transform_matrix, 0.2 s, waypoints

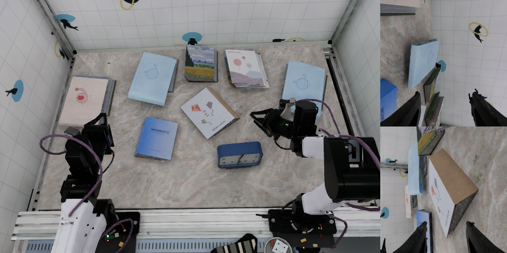R 335 -190 85, 60 69 -40, -12 -42 -90, 36. L 271 298 194, 97 -3 -25, 25 -2 97, 47. Camera -172 -7 943, 49 5 -87, 0 -100 -5
right matrix: 0.790 -0.116 0.602 0.335 -0.589 -0.416 0.693 -0.190 0.170 -0.902 -0.397 0.085; gripper: 0.036
left matrix: 0.033 0.248 0.968 0.271 0.999 -0.016 -0.030 0.298 0.008 0.969 -0.248 0.194; gripper: 0.047

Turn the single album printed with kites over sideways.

right matrix: 0.904 -0.008 0.427 0.335 -0.393 -0.407 0.825 -0.148 0.167 -0.914 -0.371 0.080; gripper: 0.027
left matrix: -0.003 0.318 0.948 0.267 1.000 0.004 0.002 0.305 -0.003 0.948 -0.318 0.173; gripper: 0.048
